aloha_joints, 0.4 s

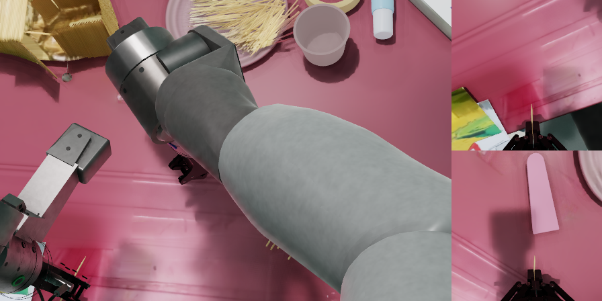R joints 50 2 -95 -40 85 55 -18, 405 -36 6, 1 0 -100, 57 -82 1, 1. L joints -26 32 74 -93 -104 51 63, 259 121 35, 0 0 -100, -42 -91 0, 1. Camera 148 -203 862, 30 17 -94, 6 -98 -17
[-0.456, 0.553, 1.294, -1.615, -1.807, 0.891, 1.097, 0.01, 0.879, 0.035, -1.659, -0.701, 1.477, 0.952, -0.309, 0.01]

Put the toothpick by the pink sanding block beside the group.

[-0.456, 0.553, 1.294, -1.615, -1.807, 0.891, 1.097, 0.00, 0.878, 0.047, -1.651, -0.728, 1.492, 0.963, -0.329, 0.00]
